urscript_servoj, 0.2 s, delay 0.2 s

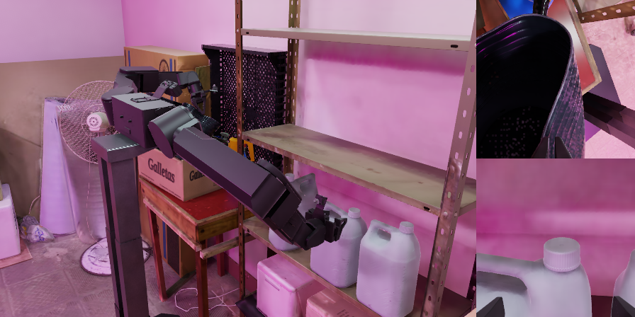R joints -19 81 67 -94 -82 -7 -46, 401 -477 243, 99 12 0, 12 -99 0, 61. L joints 102 -64 -107 65 124 -27 -85, 470 424 395, 2 -49 -87, -41 -80 43, 3. Camera -502 -1208 848, 55 76 -34, 81 -59 0
servoj([-0.3398, 1.4203, 1.1614, -1.6468, -1.4235, -0.1258, -0.7957]) # right
rq_move(98) # right
servoj([1.7788, -1.1198, -1.8745, 1.1291, 2.1714, -0.4643, -1.4853]) # left
rq_move(247) # left

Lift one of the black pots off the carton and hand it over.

rq_move(89) # right
servoj([1.7944, -1.1475, -1.8720, 1.1769, 2.1559, -0.4428, -1.4845]) # left
rq_move(255) # left
